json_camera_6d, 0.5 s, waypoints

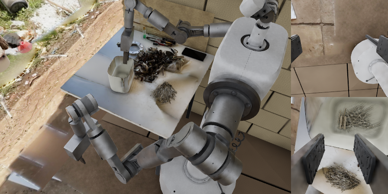R -112 -210 1323, -12 80 59, 11 -58 81, 36. L -257 254 1073, 1 62 78, 48 -69 54, 94. Camera 1096, 0 -63 -78
{"right": {"position": [-0.112, -0.210, 1.323], "rotation": [-0.987, -0.162, 0.019, 0.110, -0.578, 0.809], "gripper": 0.036}, "left": {"position": [-0.257, 0.254, 1.073], "rotation": [-0.876, -0.372, 0.308, 0.483, -0.691, 0.539], "gripper": 0.094}}

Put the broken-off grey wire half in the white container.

{"done": true}
